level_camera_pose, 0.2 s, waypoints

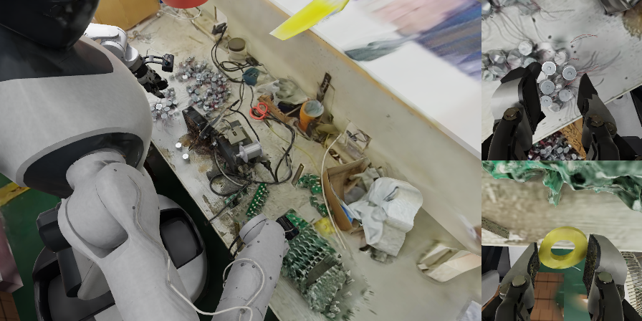R 61 921 203, 5 100 4, 63 0 -78, 44. L -309 848 821, 42 90 3, 8 0 -100, 31. Camera 985, 0 86 52, 100 1 0
R515730301505600504563500422044 L423712455542590503508500400031

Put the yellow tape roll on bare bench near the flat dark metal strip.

R515734301505600504563500422029
